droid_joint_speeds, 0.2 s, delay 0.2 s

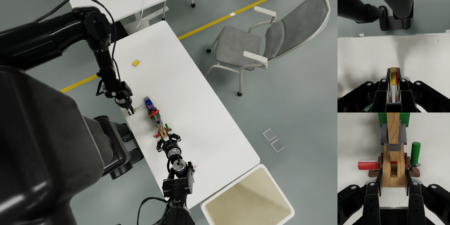R joints 53 -21 -25 57 52 16 -23, 283 -86 65, 0 64 -76, 100 0 -1, 35. L joints -74 9 46 -99 28 16 24, 175 141 50, -1 -17 -99, 1 98 -17, 14. Camera 280 -142 846, 11 21 -97, 89 -46 0

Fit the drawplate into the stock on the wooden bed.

[0.00, 0.00, 0.00, 0.00, 0.00, 0.00, 0.00, 0.67, -0.05, 0.00, -0.05, 0.16, -0.07, -0.25, -0.05, 0.91]
